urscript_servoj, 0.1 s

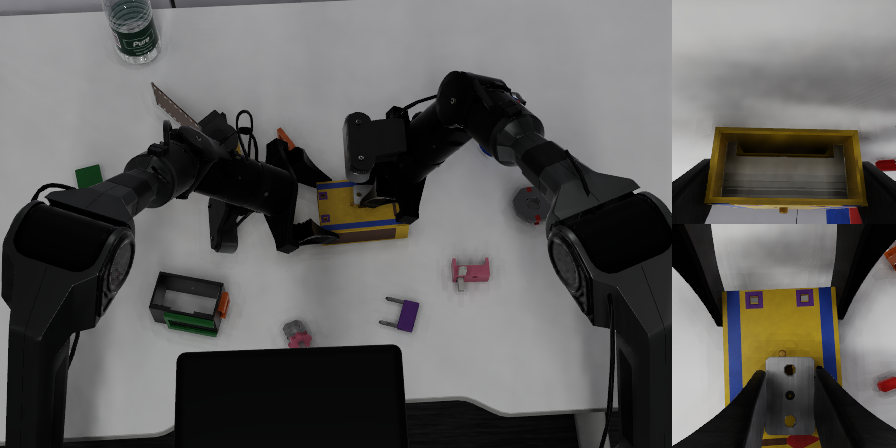R joints 22 122 -87 32 53 -88, 388 -53 66, 1 48 -88, 100 1 2, 25. L joints -22 128 -78 -67 44 -66, 383 5 29, 5 -71 -71, 100 7 0, 72. Camera -193 17 1144, 45 -2 -89, -5 -100 0
servoj([0.3891, 2.1364, -1.5247, 0.5510, 0.9197, -1.5371]) # right
rq_move(192) # right
servoj([-0.3770, 2.2290, -1.3611, -1.1637, 0.7646, -1.1497]) # left
rq_move(71) # left

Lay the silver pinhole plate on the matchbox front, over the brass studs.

servoj([0.4029, 2.1707, -1.5518, 0.5572, 0.9343, -1.5656]) # right
rq_move(218) # right
rq_move(103) # left
